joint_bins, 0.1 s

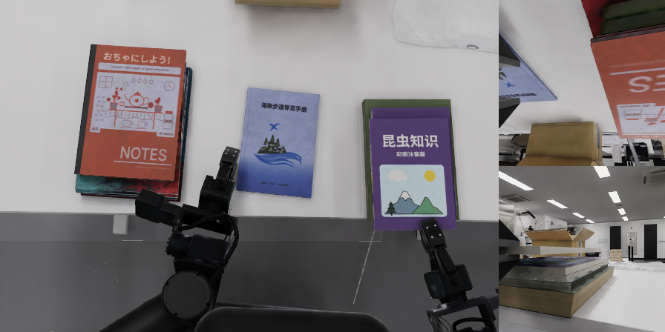R joints 20 -43 37 -81 -126 -7 53, 296 -279 63, 93 36 -1, -1 0 -100, 8. L joints 6 23 -50 -99 108 -40 12, 389 89 59, 86 -15 -49, 49 -9 87, 31. Camera 138 31 1152, 22 2 -98, 9 -100 0

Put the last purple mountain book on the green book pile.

127 128 128 130 128 130 129 0 128 128 128 128 128 128 128 76
